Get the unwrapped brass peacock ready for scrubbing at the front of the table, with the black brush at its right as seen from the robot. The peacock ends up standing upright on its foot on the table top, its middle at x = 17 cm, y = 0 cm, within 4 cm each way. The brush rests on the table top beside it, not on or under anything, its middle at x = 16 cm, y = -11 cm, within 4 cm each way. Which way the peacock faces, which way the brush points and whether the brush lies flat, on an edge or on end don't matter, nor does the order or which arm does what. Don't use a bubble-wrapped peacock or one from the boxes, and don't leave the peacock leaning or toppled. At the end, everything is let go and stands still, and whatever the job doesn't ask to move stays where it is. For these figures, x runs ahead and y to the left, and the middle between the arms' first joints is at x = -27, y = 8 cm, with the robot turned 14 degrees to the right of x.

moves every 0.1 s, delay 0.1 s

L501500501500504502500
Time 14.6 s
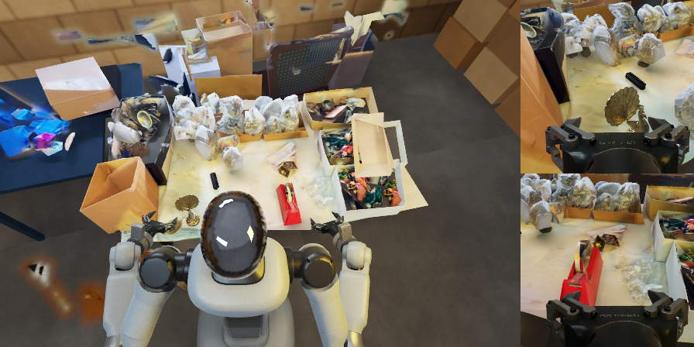C558 R575799384478559578596498529102e570759238 L404796383519557580597503474102e403750234

L502501502500508503500
L502503503499513506500
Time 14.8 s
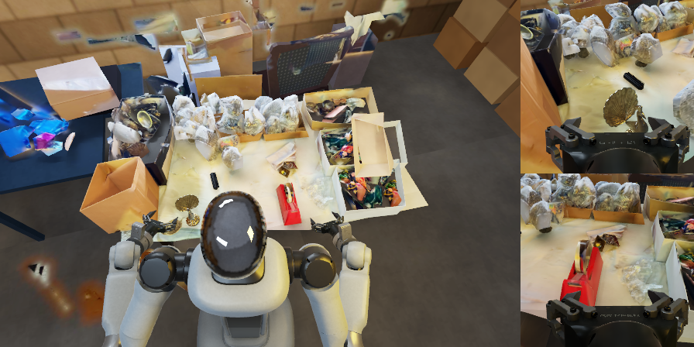C558 R575799384478559578596498529102e570759238 L405796383523558578595505468102e400749235

L503504504499517508500e453477518
L504503506499521510494e446473525
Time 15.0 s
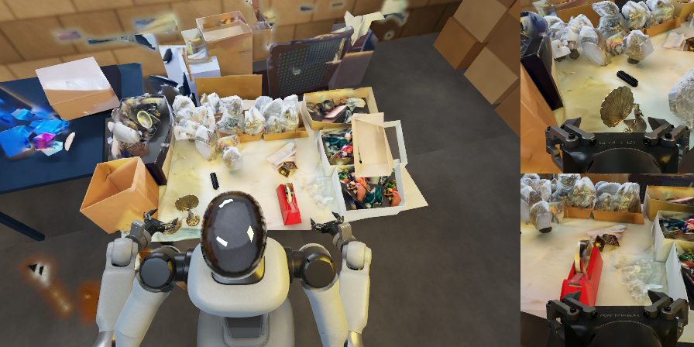C558 R575799384478559578596498529102e570759238 L407796385531560574588512453101e388744239

L504506505499524511494
L504505506499525511492
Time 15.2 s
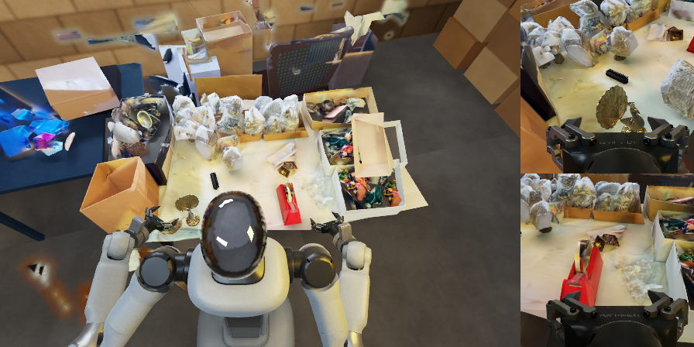C558 R575799384478559578596498529102e570759238 L408797386537562569580517442098e380741244

L503506506499525511495
L503504507499525512493
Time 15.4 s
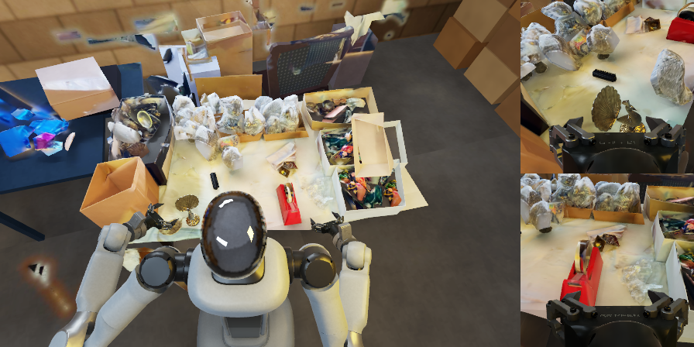C558 R575799384478559578596498529102e570759238 L410798387545566560566522428094e371737252

L503505507499524512495
L504503508500524511493
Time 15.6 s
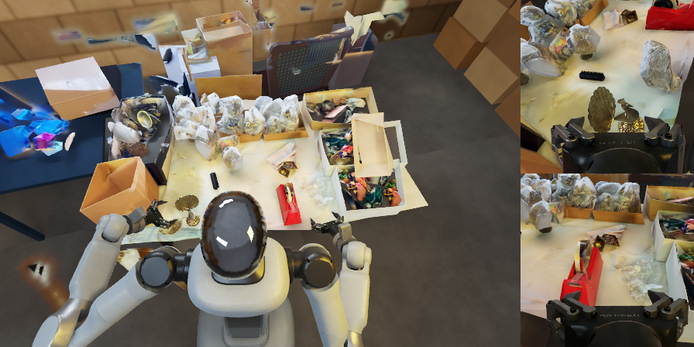C558 R575799384478559578596498529102e570759238 L411799388549571551550526417090e364733260

L503504508499525511500
L503504508499525511494
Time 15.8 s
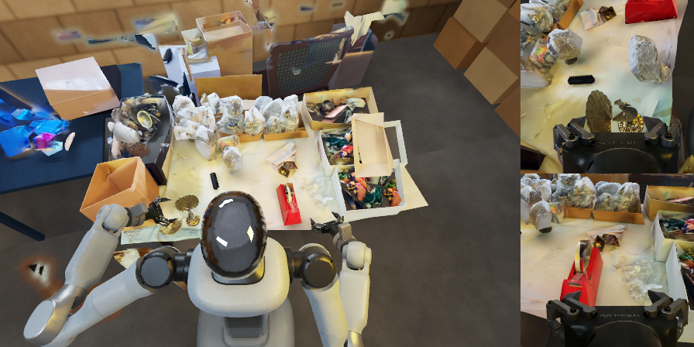C558 R575799384478559578596498529102e570759238 L412799389552575542531529409087e357729270

L504504508499525511500
L504505507499524512494
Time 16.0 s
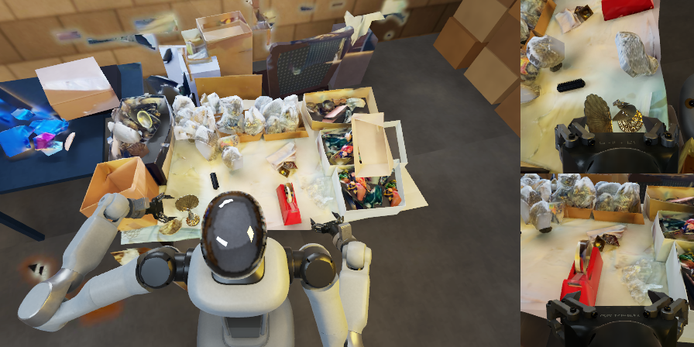C558 R575799384478559578596498529102e570759238 L413800391552579531512530405084e352724281

L504504507499524512495
L505504506499525511493
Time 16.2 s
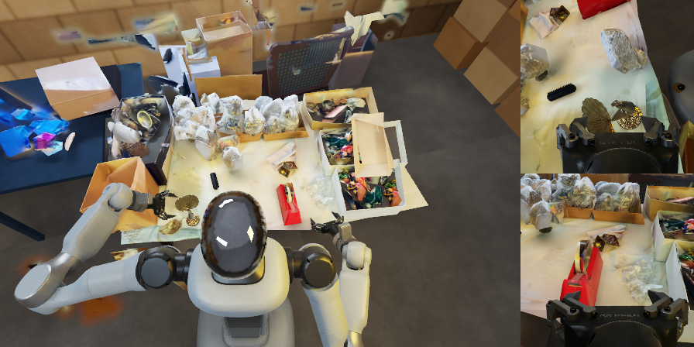C558 R575799384478559578596498529102e570759238 L415800392550584522492529405081e349719292

L503505507499525511495
L503505507499525511494
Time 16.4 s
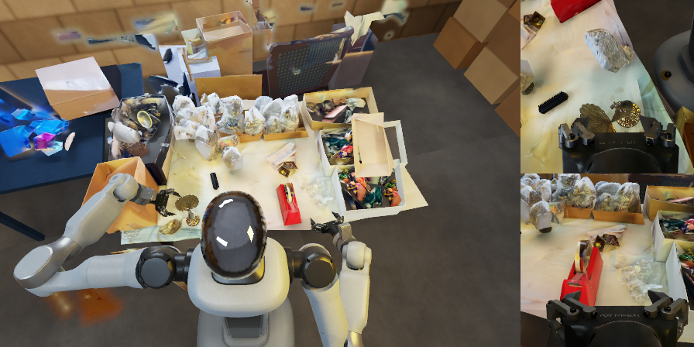C558 R575799384478559578596498529102e570759238 L416801394547588512472527408077e348713303

L503504507499525512500
L503505507499525512494
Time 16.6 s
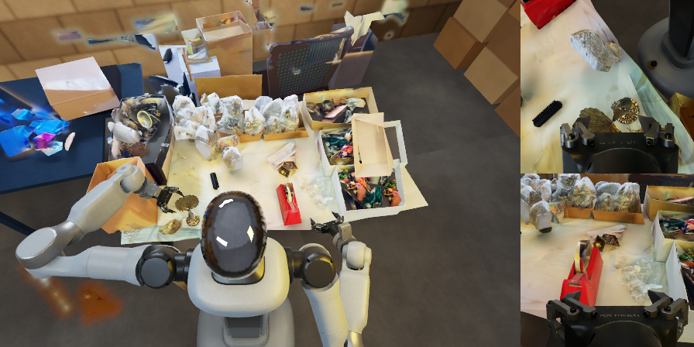C558 R575799384478559578596498529102e570759238 L417801395541591503454524415075e349706315

L504505507499525511495
L503505506499524511493
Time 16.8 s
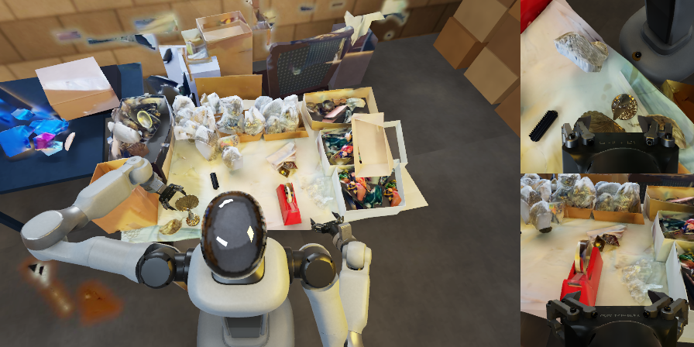C558 R575799384478559578596498529102e570759238 L418802397533594496437519425072e351701325

L503504507499524512495
L504504507499523511495
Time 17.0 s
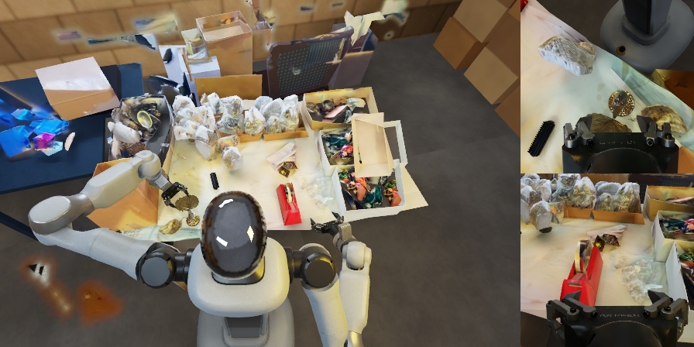C558 R575799384478559578596498529102e570759238 L419803398524597490423512437068e355697335

L505503507499521510500
L502502505499517508500
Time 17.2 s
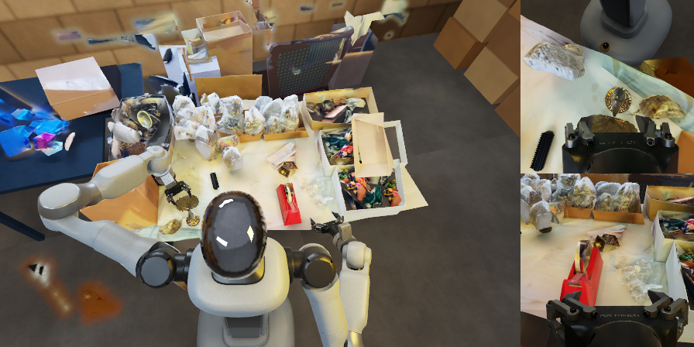C558 R575799384478559578596498529102e570759238 L420804399515598486414506450066e359693343

L502501505500514506500
L501501504500509504500
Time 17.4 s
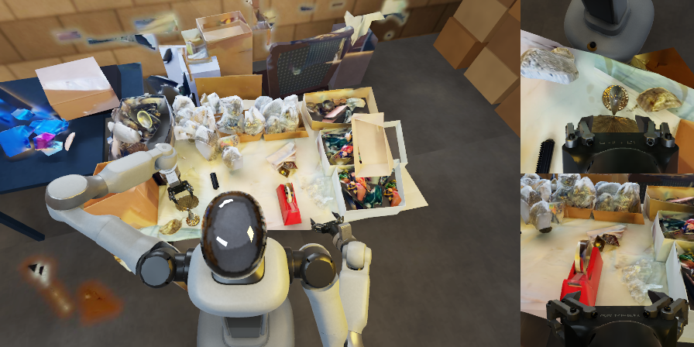C558 R575799384478559578596498529102e570759238 L420804400509598485409502459066e361692347

L501501502500506503500
hold
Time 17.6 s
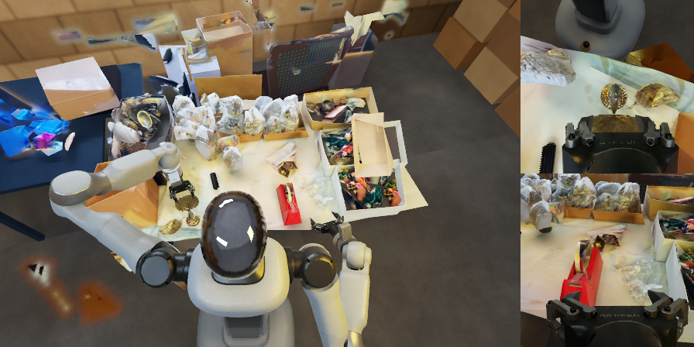C558 R575799384478559578596498529102e570759238 L421804400507599484407500463066e363691349

hold
hold
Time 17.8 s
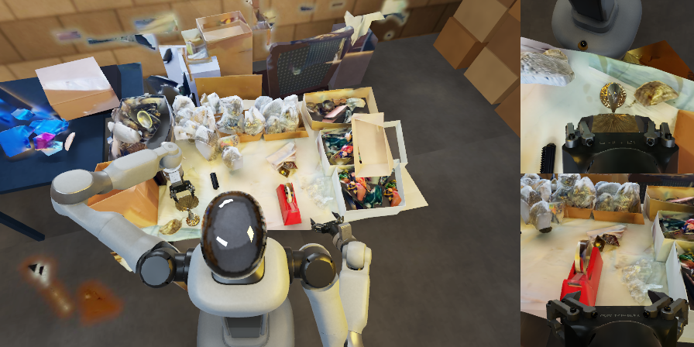C558 R575799384478559578596498529102e570759238 L421804400506599484407500464066e363691350

hold
L501507495
L502513490
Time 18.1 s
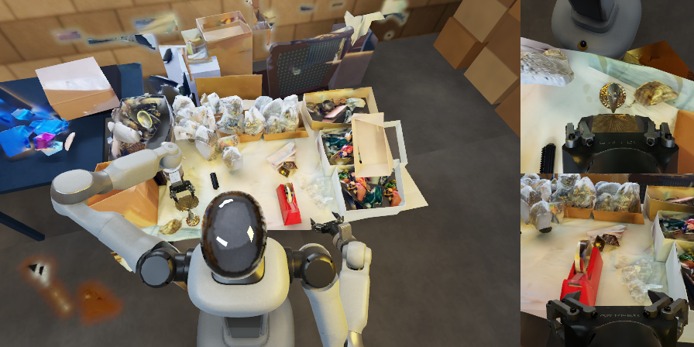C558 R575799384478559578596498529102e570759238 L420805401505599485407499464066e363691350

L504523483499501499500
L504530480
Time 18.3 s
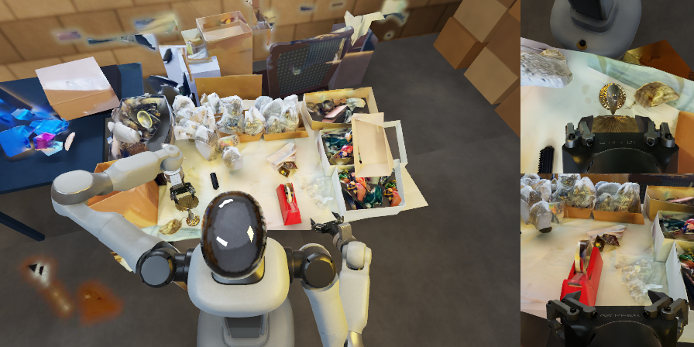C558 R575799384478559578596498529102e570759238 L421809398506599485407500464066e363693350

L503534482
L503532486
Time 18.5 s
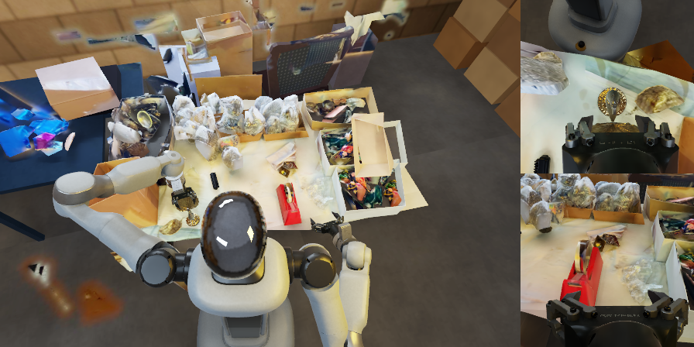C558 R575799384478559578596498529102e570759238 L422815395506599484407500465066e363695351

L502528491
L502525494
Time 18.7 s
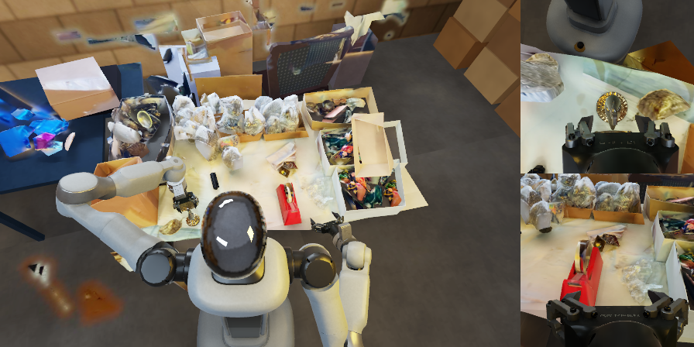C558 R575799384478559578596498529102e570759238 L422821393506599484406500465066e363697352

L501520496
L500517496
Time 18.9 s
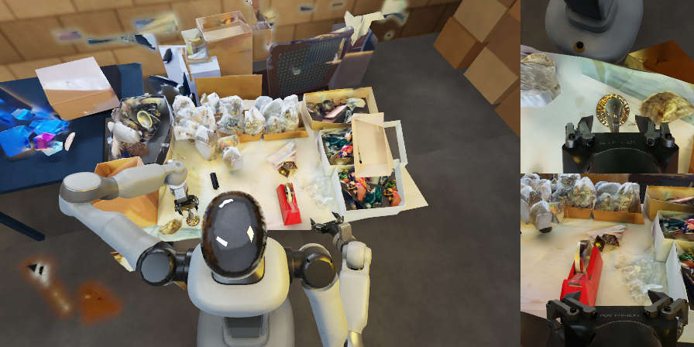C558 R575799384478559578596498529102e570759238 L423825392506598484406500465066e364699354

L500512498500500500484
L500508498500500500485
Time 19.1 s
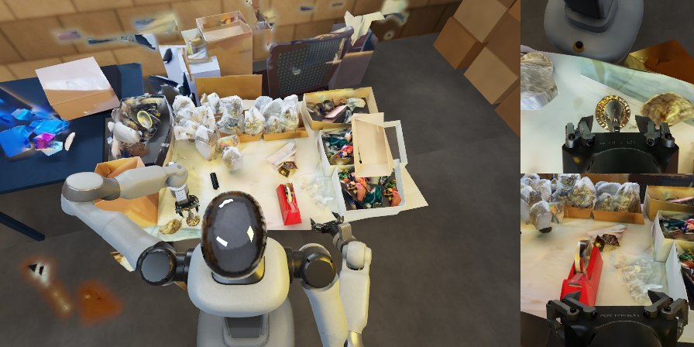C558 R575799384478559578596498529102e570759238 L423828392506598484406500465062e364700354

L500504500500500500460
L500502499500500500460
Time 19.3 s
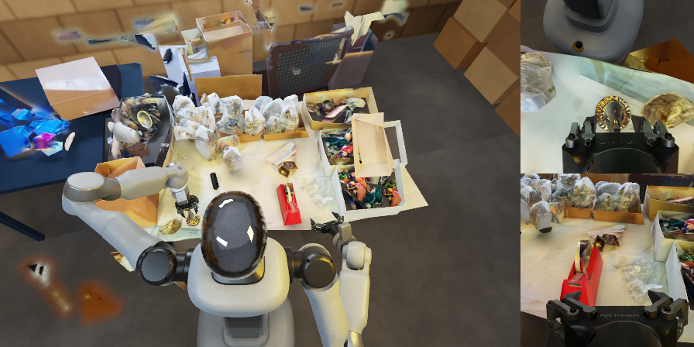C558 R575799384478559578596498529102e570759238 L423829392506598484406500465044e365700355

L500501500500500500467
L500501499500500500478
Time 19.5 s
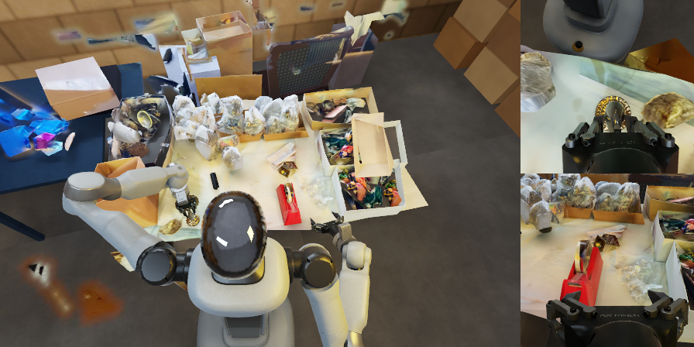C558 R575799384478559578596498529102e570759238 L423829392506599484406500465033e365700355

L499501499500500500478
L499501499500500500478
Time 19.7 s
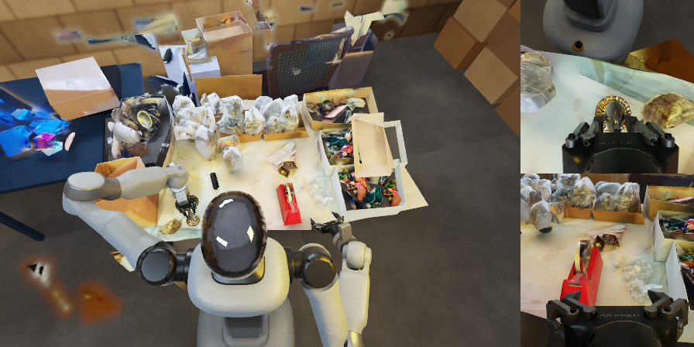C558 R575799384478559578596498529102e570759238 L423829392506599484406500465033e365700355

L500495499
L500488499
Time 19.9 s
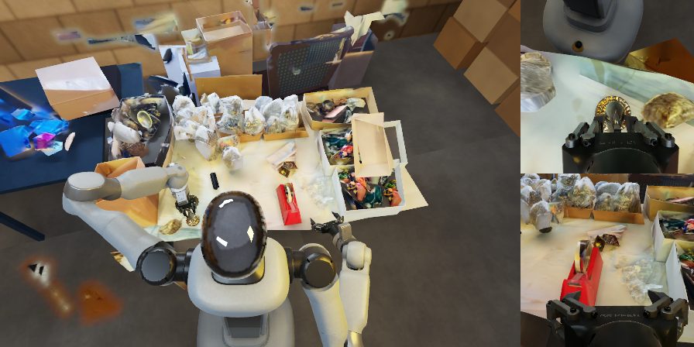C558 R575799384478559578596498529102e570759238 L423828392506599484406500465033e364700354

L501480500
L502476500
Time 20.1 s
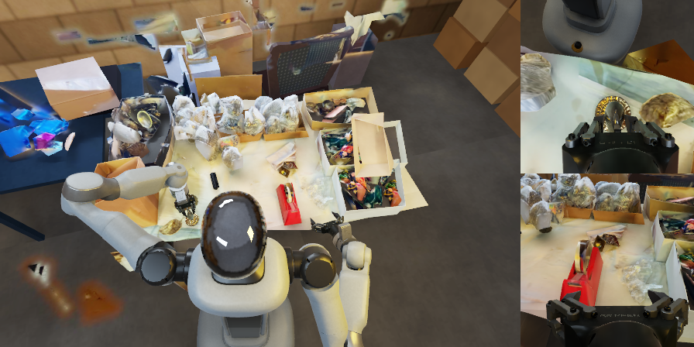C558 R575799384478559578596498529102e570759238 L422824391505598483406499465033e364698353

L502480501
L502486501
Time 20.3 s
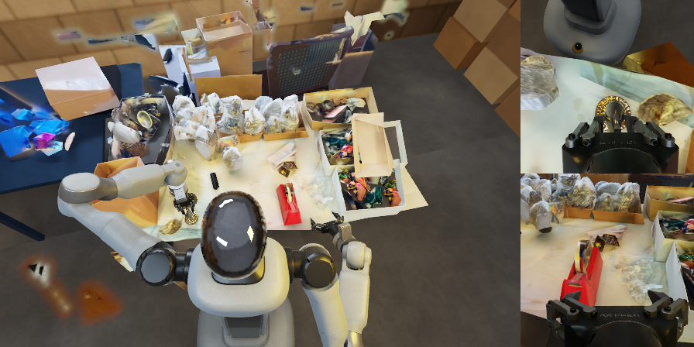C558 R575799384478559578596498529102e570759238 L422821392505599484406500465033e363697352

L502493500
L502496500
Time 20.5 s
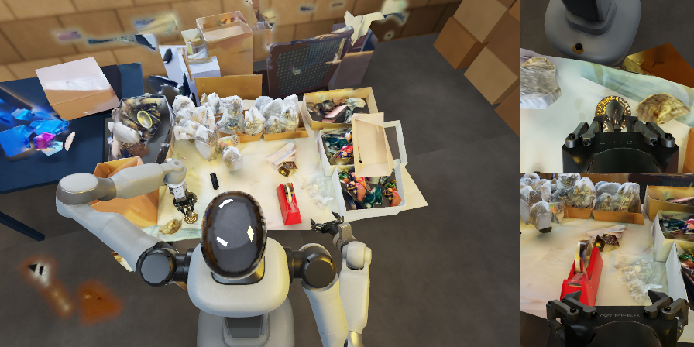C558 R575799384478559578596498529102e570759238 L422819392506599484406499465033e363697351

L502498500
L502498500
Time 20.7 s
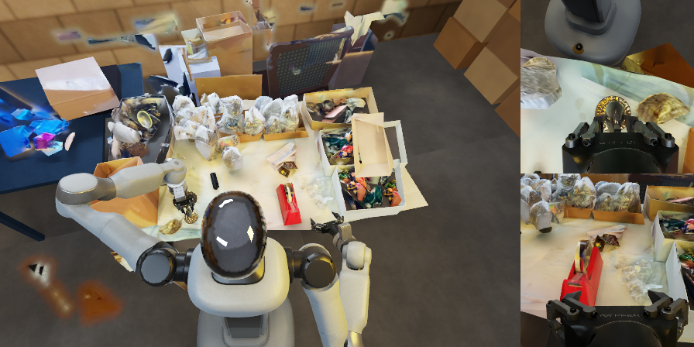C558 R575799384478559578596498529102e570759238 L423819392506598484406500465033e363696351

L502498500
L502498500
L502498500
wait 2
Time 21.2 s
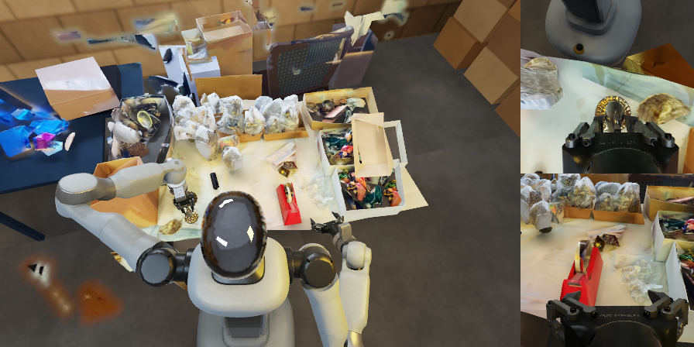C558 R575799384478559578596498529102e570759238 L423819392506599484406500465033e363696351

hold
L503499509
L505497517500501500490
L509495533500503500490
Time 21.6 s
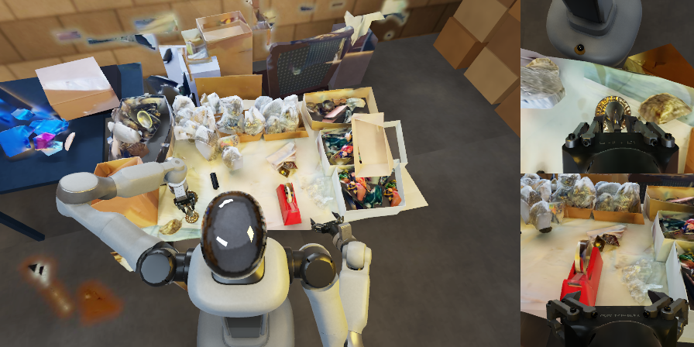C558 R575799384478559578596498529102e570759238 L424818394506598484406500466033e365696354

L512494543500503500490
L520493553501503501490
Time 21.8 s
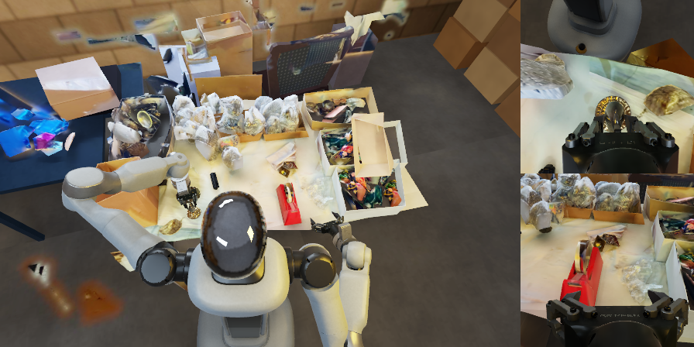C558 R575799384478559578596498529102e570759238 L427817402506598483405500469033e369695359

L526493556501504501490
L539494550501505500490
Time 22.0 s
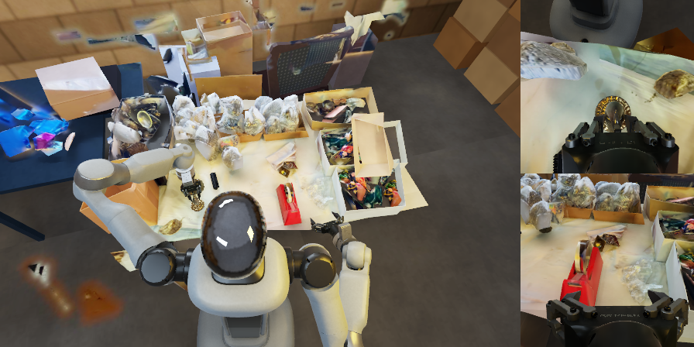C558 R575799384478559578596498529102e570759238 L433815412505598482404500473033e377694367

L545496544501504500490
L553498533501504500490
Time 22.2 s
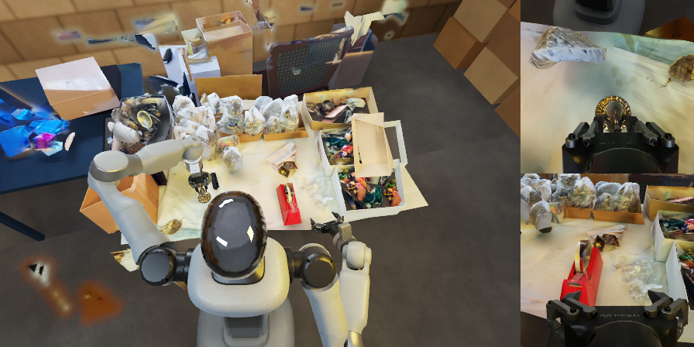C558 R575799384478559578596498529102e570759238 L445814422504598483403500477033e389695376

L555500527501504501490
L557501519500504500490
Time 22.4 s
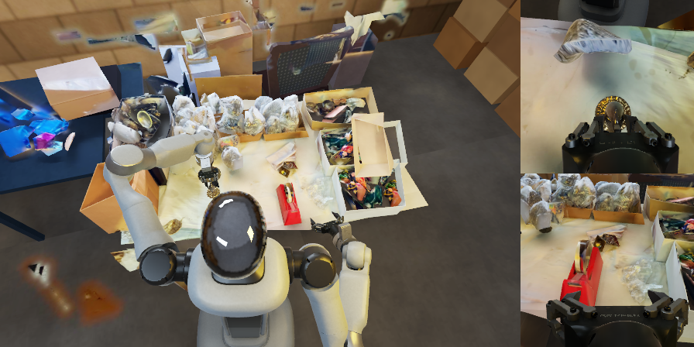C558 R575799384478559578596498529102e570759238 L453814426503598483402500479033e396696381

L557503515500504500490
L550507502501504500490
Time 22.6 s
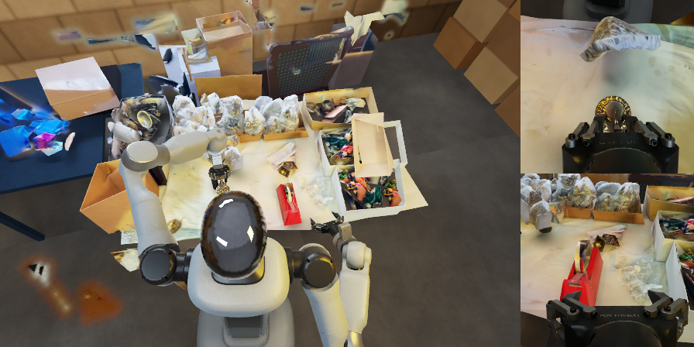C558 R575799384478559578596498529102e570759238 L465814429503598482402500483033e406698385

L545510489501504500490
L535514479500504500490
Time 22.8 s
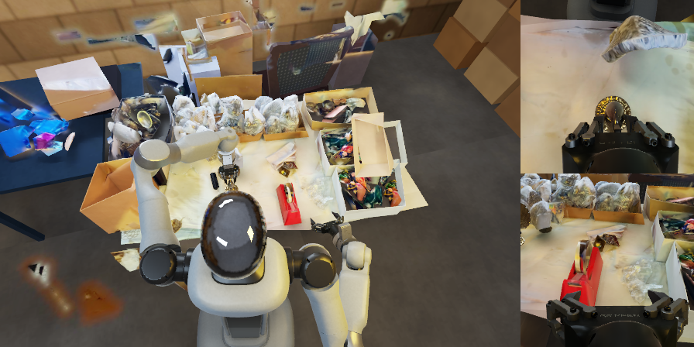C558 R575799384478559578596498529102e570759238 L474816428502599483401500485033e412699388

L530516475500504500490
L519519478
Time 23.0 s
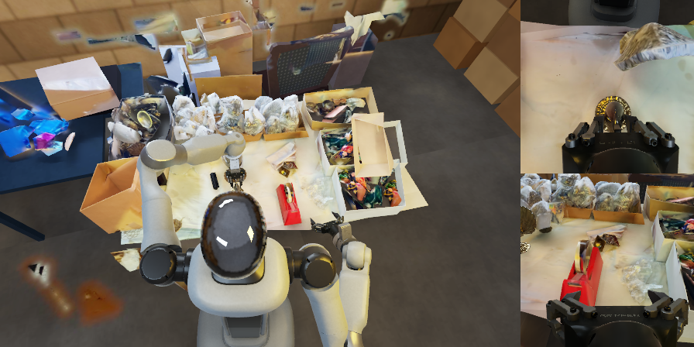C558 R575799384478559578596498529102e570759238 L481819423502599483401500488033e415700389

L513521481
L506520486
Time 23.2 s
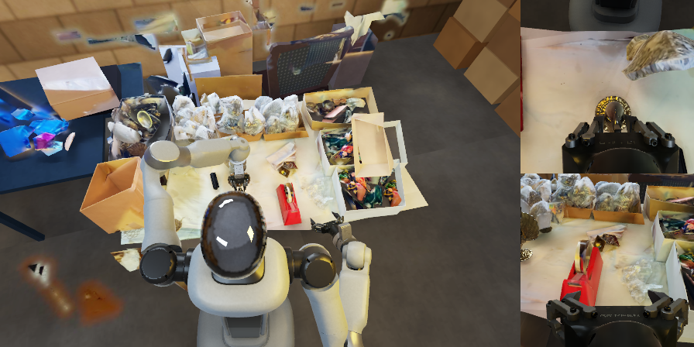C558 R575799384478559578596498529102e570759238 L484823420502599483401500488033e417702389

L502519489
L500514493
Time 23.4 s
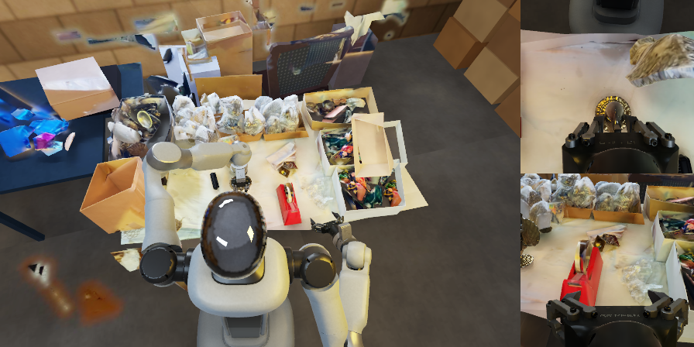C558 R575799384478559578596498529102e570759238 L484826418502599483401500488033e417704389

L499510495
L500505498
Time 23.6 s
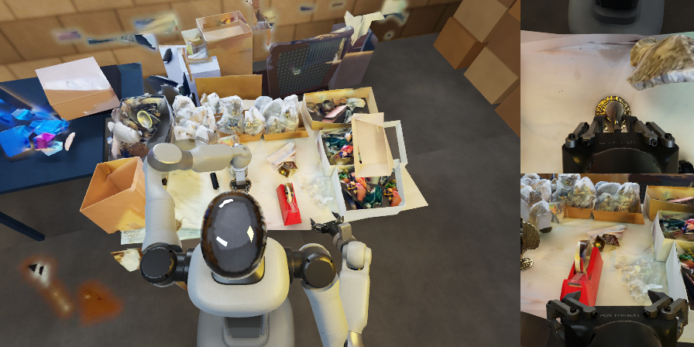C558 R575799384478559578596498529102e570759238 L484828416502599483401500488033e417705390

L500503499
L500502499
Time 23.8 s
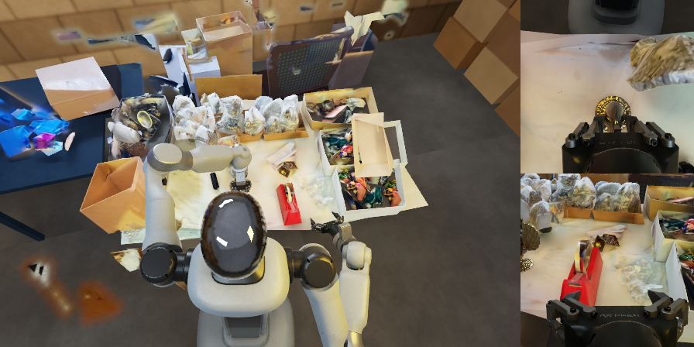C558 R575799384478559578596498529102e570759238 L484828416502599483401500488033e418705390

L500502499
L500502499
L500502500
L500502500
L499502499
L499502499499500500520
L499502499499500500520
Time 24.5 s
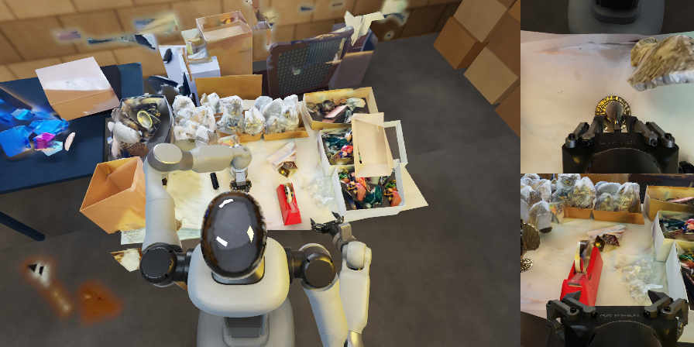C558 R575799384478559578596498529102e570759238 L485828416502599483401500489040e418705390

L499502500500500500518
L499501501500500500506
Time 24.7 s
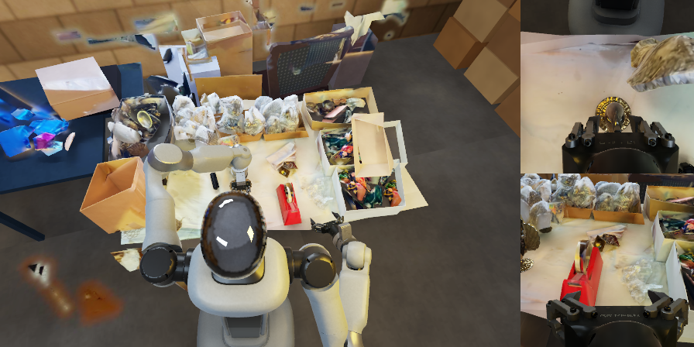C558 R575799384478559578596498529102e570759238 L485829416502598483401500489051e418705390

hold
hold
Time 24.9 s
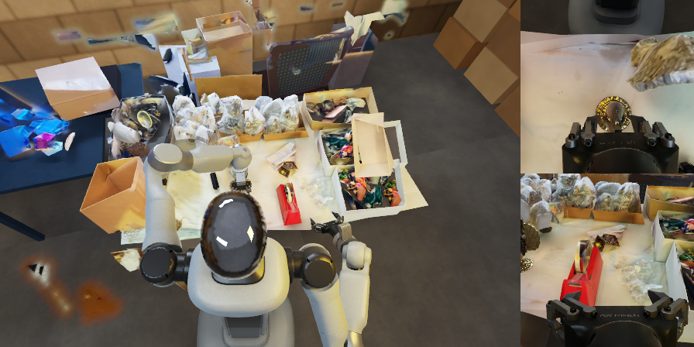C558 R575799384478559578596498529102e570759238 L485829416502598483401500489051e418705390

hold
L499492502
L499482503
L499464508
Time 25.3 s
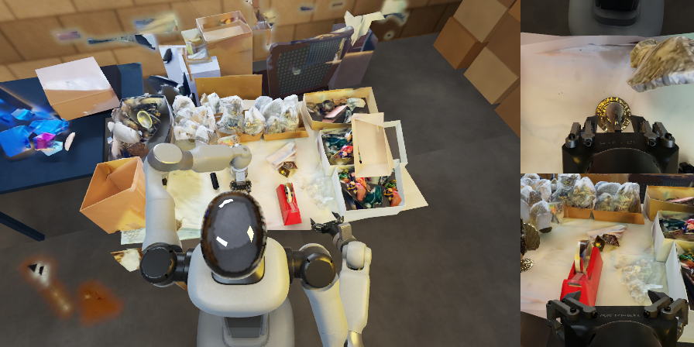C558 R575799384478559578596498529102e570759238 L484826417502598482401500488051e417703389

L500452509
L488449520502499500500
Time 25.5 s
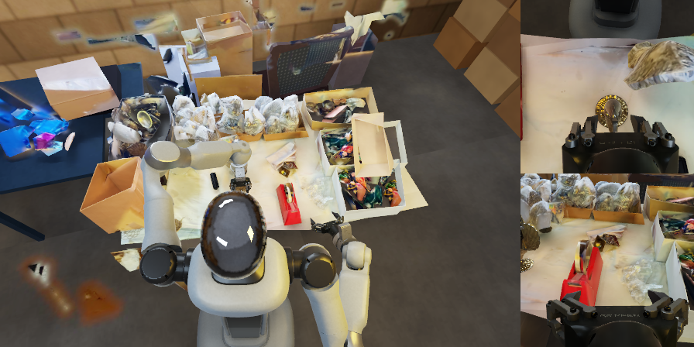C558 R575799384478559578596498529102e570759238 L484816418502598482401500488051e416699388

L475453528504497500500
L460468537505495501500
